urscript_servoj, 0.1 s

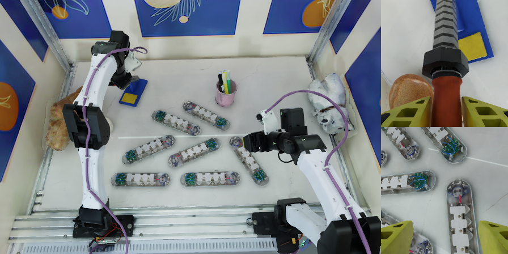R joints 5 57 41 -39 -24 -4, 254 -213 145, 48 46 -75, 38 -87 -30, 59. L joints -8 131 132 -73 -14 35, 512 279 156, 32 21 -92, -58 -73 -36, 25. Camera -164 -6 956, 50 1 -86, -2 -100 -2
servoj([0.0957, 0.9963, 0.7204, -0.6794, -0.4257, -0.0717]) # right
rq_move(93) # right
servoj([-0.1356, 2.2810, 2.3098, -1.2812, -0.2426, 0.6193]) # left
rq_move(186) # left

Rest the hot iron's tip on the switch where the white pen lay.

rq_move(90) # right
servoj([-0.1332, 2.2807, 2.3054, -1.2834, -0.2266, 0.6157]) # left
rq_move(255) # left
